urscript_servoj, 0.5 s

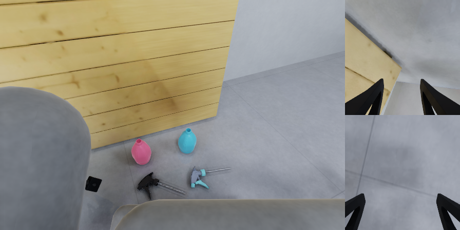R joints -10 44 36 -34 20 50 -19, 260 -682 68, 18 -22 -96, -78 -62 0, 89. L joints -27 82 -79 -112 -40 48 -19, 345 437 139, 43 45 -78, -90 29 -33, 46. Torso joints 16. Base. Camera 64 62 732, 70 -1 -71, -1 -100 0
servoj([-0.1745, 0.7703, 0.6215, -0.5974, 0.3445, 0.8664, -0.3403]) # right
rq_move(3) # right
servoj([-0.4772, 1.4271, -1.3726, -1.9552, -0.6966, 0.8330, -0.3367]) # left
rq_move(126) # left
set_torso([0.016])
set_base([0.000, 0.000, 0.0000])

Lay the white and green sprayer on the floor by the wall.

servoj([-0.4514, 1.5388, -1.4109, -1.8902, -0.7373, 0.6270, -0.2499]) # left
set_base([0.000, 0.000, 0.0001])
